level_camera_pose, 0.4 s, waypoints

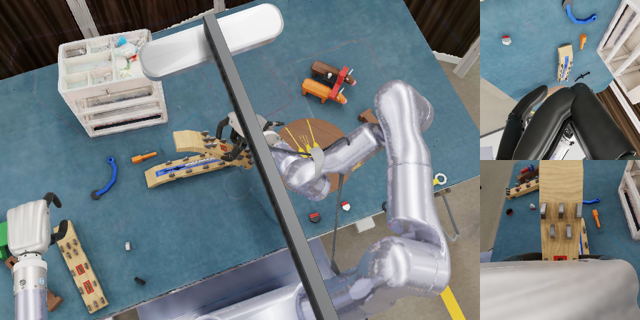R -42 1097 442, -74 61 -30, -27 15 95, 44, tips -16 93 120, -32 125 143, -31 74 86, -43 74 67, -58 71 57. L -376 1055 276, 52 72 46, -29 -35 89, 27, tips 20 96 117, 44 115 141, 34 77 77, 47 83 63, 62 81 51. Camera 1262, 0 94 35, 100 0 0
R490774360426561470473515595044t500500500i500500500m500500500r500500500l500500500 L406764319552572546471465589027t500500500i500500500m500500500r500500500l500500500

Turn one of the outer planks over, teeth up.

R493779353443572460451510587000i500501500 L406764319552572546471465589033
